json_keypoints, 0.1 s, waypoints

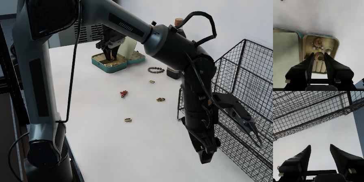R 315 -412 89, 17 -6 -98, -34 -94 0, 59. L 355 248 50, 1 2 -100, -94 -35 -2, 29. Camera -8 -715 507, 38 76 -53, 89 -45 0
{"right": {"points": [294.5, -404.1, 207.2, 328.4, -374.4, 89.3, 301.9, -448.6, 89.3]}, "left": {"points": [353.7, 245.7, 169.6, 332.3, 239.1, 49.2, 377.8, 256.4, 50.0]}}

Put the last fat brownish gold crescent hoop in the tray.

{"right": {"points": [294.0, -403.7, 206.9, 328.3, -373.9, 89.0, 301.6, -448.8, 89.1]}, "left": {"points": [354.7, 248.3, 155.6, 328.5, 237.5, 34.8, 386.9, 259.8, 36.4]}}
